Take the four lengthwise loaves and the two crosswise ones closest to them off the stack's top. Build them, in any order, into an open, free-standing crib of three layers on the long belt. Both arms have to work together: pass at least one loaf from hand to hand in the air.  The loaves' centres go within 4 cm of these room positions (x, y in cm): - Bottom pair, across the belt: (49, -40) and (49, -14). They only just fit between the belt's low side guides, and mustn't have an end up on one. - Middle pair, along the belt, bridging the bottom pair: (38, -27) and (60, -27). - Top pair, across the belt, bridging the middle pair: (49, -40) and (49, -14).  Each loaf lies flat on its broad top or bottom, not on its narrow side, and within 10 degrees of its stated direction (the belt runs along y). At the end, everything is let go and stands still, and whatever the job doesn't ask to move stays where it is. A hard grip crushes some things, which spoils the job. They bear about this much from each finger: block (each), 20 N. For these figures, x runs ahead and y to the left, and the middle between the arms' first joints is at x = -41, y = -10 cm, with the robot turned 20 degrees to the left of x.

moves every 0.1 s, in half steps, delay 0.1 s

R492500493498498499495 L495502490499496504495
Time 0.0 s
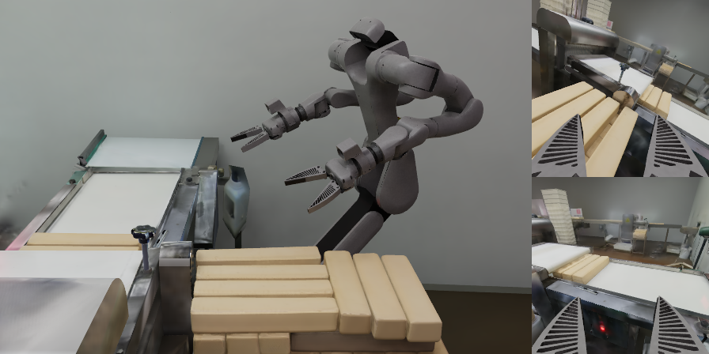C520 R472655761413536468465499594118e631616799 L522656636414537465453470583118e667613712

R482500485499496497495 L489502479499494508495
R466500470496492494492 L481504459499486515492e494532472
R454496459493488495492 L472502444499482519492e488546463
R445492453493486495492 L466504442497482520492
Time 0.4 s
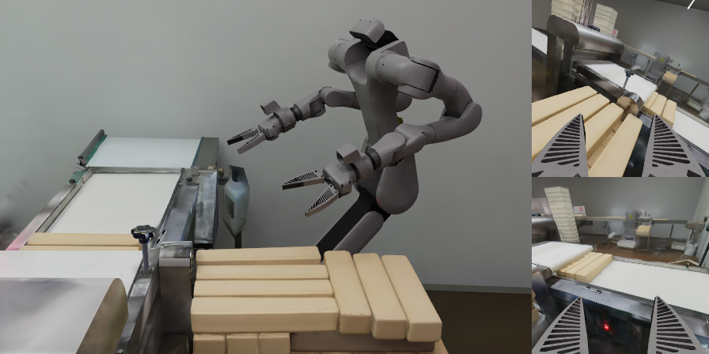C520 R468657757415539464462503592109e624625798 L520657630415531458449467579109e665617710

R442492450493486495492 L464502437497480525492
R439490447491486495495 L466502431498478523492e458564469
R438492449492486493500 L466502431501478520492e462564453
R439492451493488495500 L464498437502482518492
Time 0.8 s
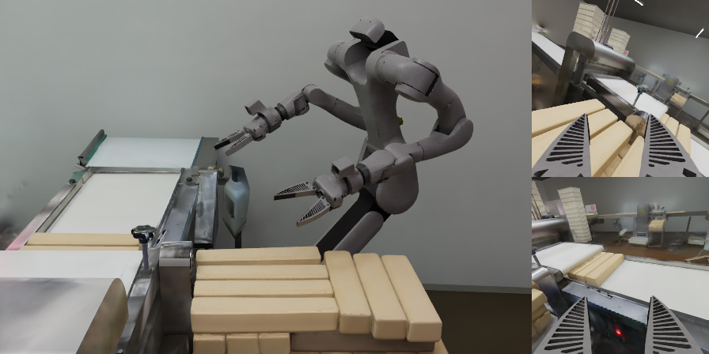C520 R458657747422541454453510588099e602644796 L514659617418518445443459572096e657629706

R439490451493488495500e374550495 L464498437503484514495
R442492450494486493500e372538498 L466500431506482513500e450554457
R439492458496488494500 L468500432508482512500e455550444
R441492454496486494500 L465496435510486508500
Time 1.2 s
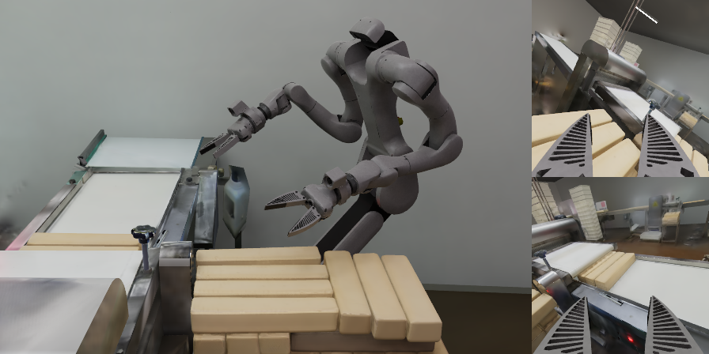C520 R447657737429543445446516582099e577654794 L508660604425514436438451562089e648639699

R443492448496486494500 L466494431512486507500
R448492446498486495500 L467498436513486505500e446538450
R452492441498484495500e401494501 L468500437516486504500e448536440
R454494442500484496500e402488505 L467496434516488502500
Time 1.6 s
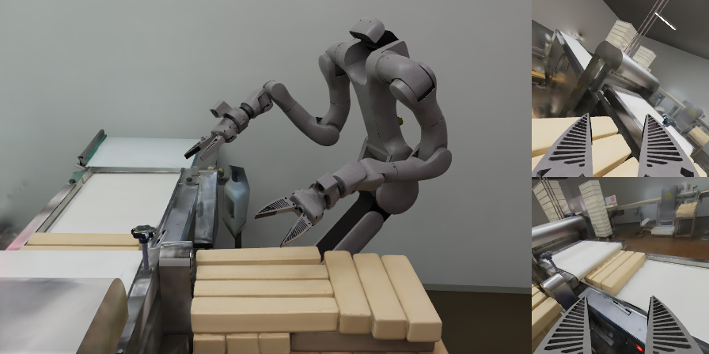C520 R437657727437545437439521576099e556656792 L502661591432517429434444550089e637648690

R451496449504486495500 L467494434516488502500
R459494444506486496500 L465494435519490501500
R465492435508484497500 L465496433522490498500e424524437
R468492437510484497500 L464494437520490497500e423518432
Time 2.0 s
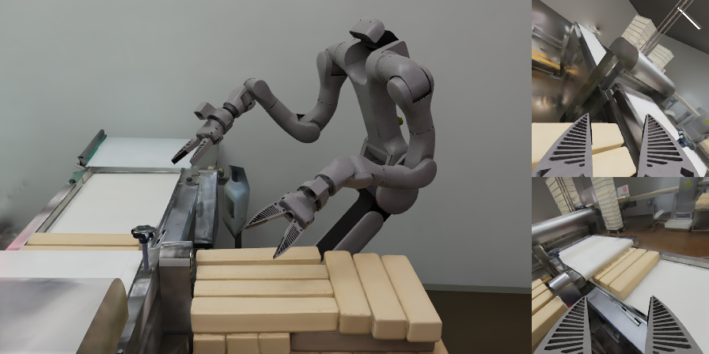C520 R429657714447549431432523569099e538652792 L498662577438528426430438535089e624653681

R472492444517486500500 L467490434520490497500
R482492442520484503500 L467492434522492498500
R488490446526486506500 L465488435523492496500
R502488443528486506500e403428514 L465488435523492496500
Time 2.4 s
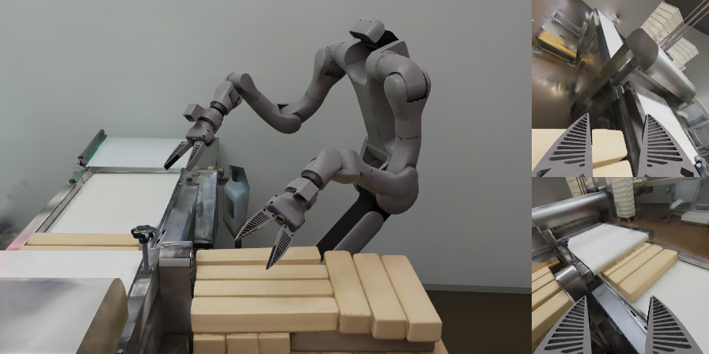C520 R427658702455556431424517563099e522645794 L494663565444541428426436521089e609656671

R505484453528490506500 L464486433525492497500
R506478455526492506500 L464488433525492497500e368470454
R522480455525494503500e426430474 L464484433525490497500e321452487
R526480461523496500500 L456488442529488498500
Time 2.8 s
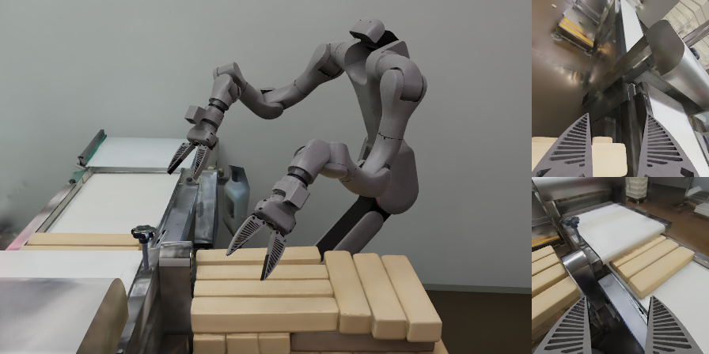C520 R435659688462570440418504557099e504631792 L491665548454558433421438500089e583651659

R531478465518500498500 L440484460533488502500
R547484462517500496500 L445480460533486502500e338380470
R558492466513502494500e439398530 L446476473531484503500
R535476481510508495500 L450472481528480504500
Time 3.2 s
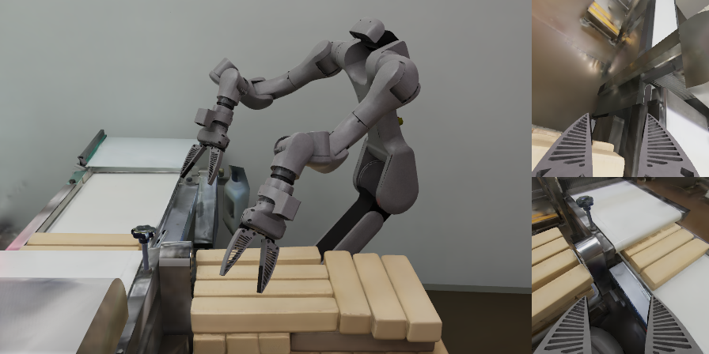C520 R448661679468581450416500554099e495620786 L487667538465574443421444476089e551633656

R527464487508510497500 L470482489529476502500e417384477
R533464481508510497500e451362505 L475480497526474504500e430384482
R531466480505508498500e465380491 L473476509524474505500
R523460474502506501500 L480480518524472505500
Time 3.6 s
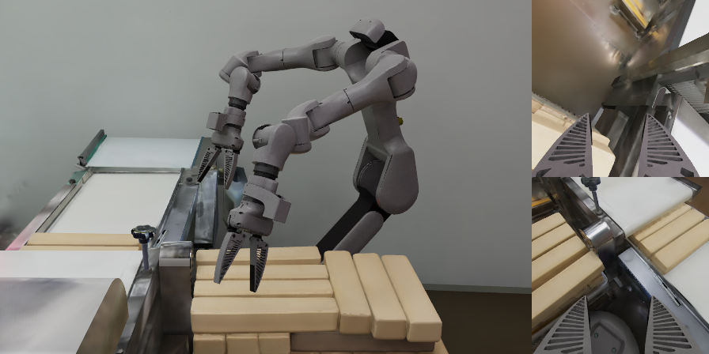C520 R459662678471587460419501559099e484597791 L484668537475586455427453451089e535612651

R520474482 L496488528523468502500
R511488489502502501500e493454491 L498486533520468503500
R503496497e493454495 L497488546518468503500
R497484492 L503490553518466503500
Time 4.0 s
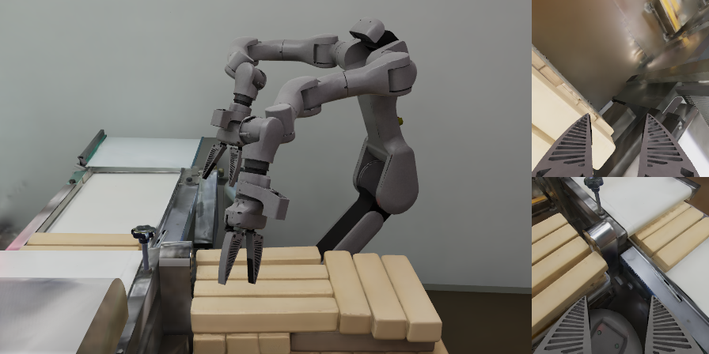C520 R463659675471588462420500561099e482586789 L486670544485592465441463428089e528596653

R498492495 L505490560516466504500
Re497466501 L511490560514466503500
Re497456503 L516496564515468501500e485438533
R496484494 L516496564515468501500
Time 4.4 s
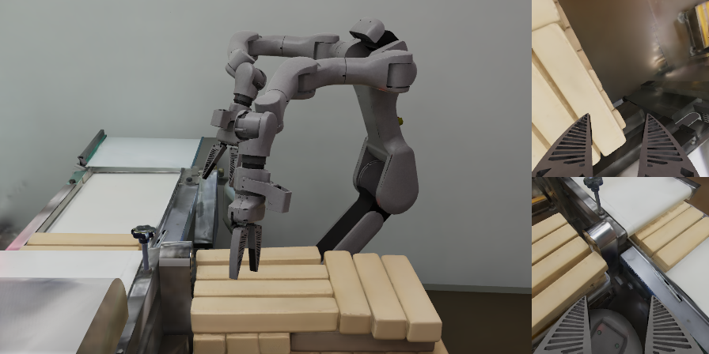C520 R463658675471588462421500561099e481581789 L489671557492596474460473412089e524584659

L514492559513468501500
Re499460502 L521500564513468499500
R501506503e499450502 L520500561513468501500
R496490494 L518498554513470501500
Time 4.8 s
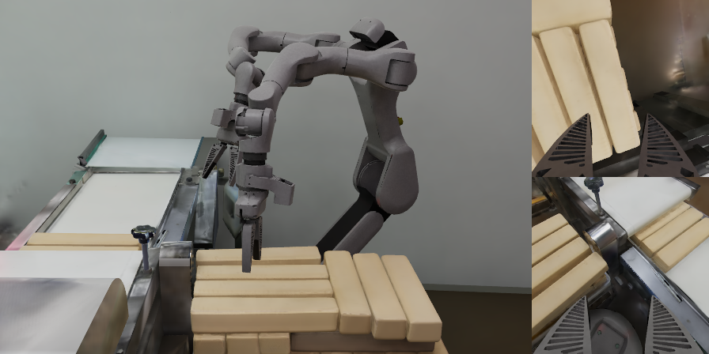C520 R463658675471588462420500561099e481576789 L493673570497599483482483403089e523576664

L513498539508480501500
R501506503e502460501 L511496528506484500500
R500504504e502452501 L510502530506484500500e502466501
R495488496 L507500526506486500500e503462499
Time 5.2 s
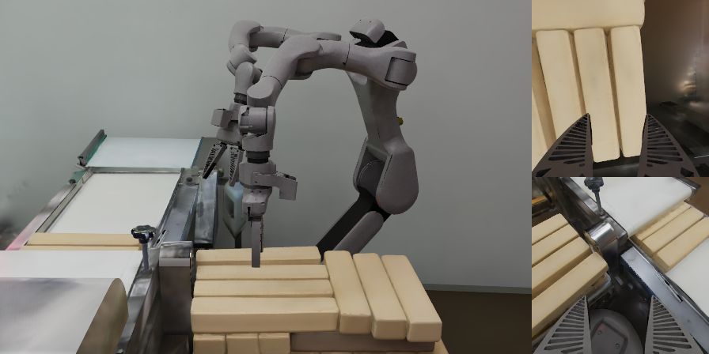C520 R463658675471588462421500561099e481572789 L496674579499599490496490401089e523571666

L506492513504488501500
R500506504 L505496510502490501500
R500506504e503462497 L503500510502494501500
Re503458497 L503500510502496501500e505464491
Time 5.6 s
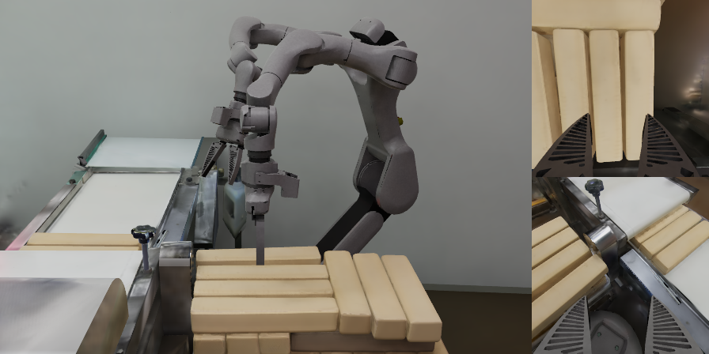C520 R463658675471588462421500561099e482568789 L497673582499600492503492400089e523566666

R496488494 L502500511502496501500e508456486
L502490501501492503500
R499504502 L503494503502494501500
R499504502e503472497 L503500508503494499500
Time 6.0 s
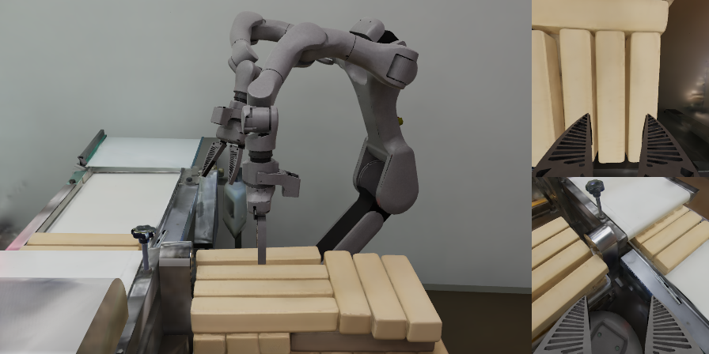C520 R463657674470587461420500561099e482564788 L498674584500600494506494400089e524560664

Re505470498 L501500509e510466485
R497492497 L500500506e510466485
L497488490
R501504503 L500496496
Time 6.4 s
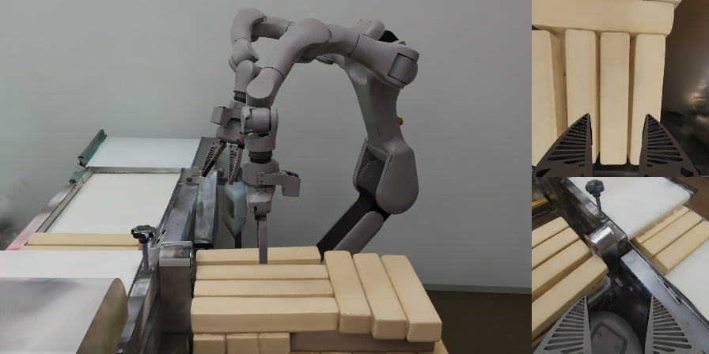C520 R463657674470587461420500561099e482561788 L498674586500600495508495400089e525557663

R499504502
hold
hold
hold
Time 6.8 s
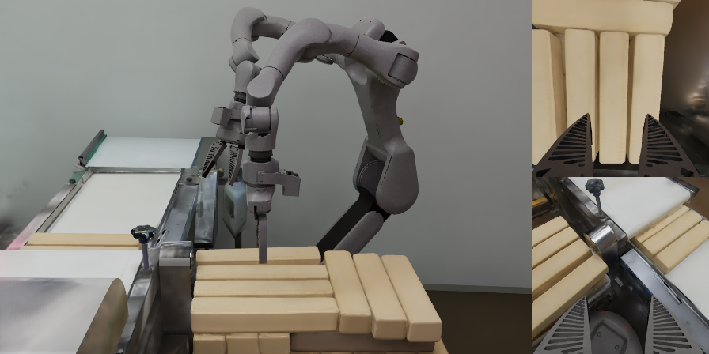C520 R463657674471587461420500561099e482561788 L498674586500600495509495400089e525557662

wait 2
L501506492
L503514482497500501500
L508530462494500500500
L508542450492502499500e507514460
